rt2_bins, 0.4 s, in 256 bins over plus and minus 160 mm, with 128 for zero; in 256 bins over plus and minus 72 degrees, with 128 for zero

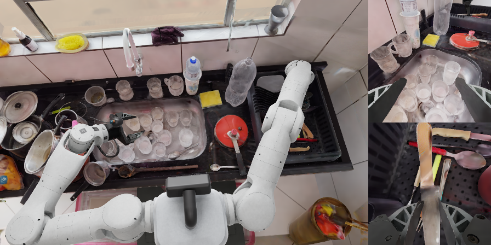R 411 -553 75, -31 -24 -92, -25 95 -17, 27. L 382 188 184, 39 -72 -57, -88 -47 0, 82. Camera -7 5 1182, 35 -1 -94, -8 -100 -1

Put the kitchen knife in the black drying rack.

0 128 128 107 128 128 129 129 128 128 128 128 128 128 1
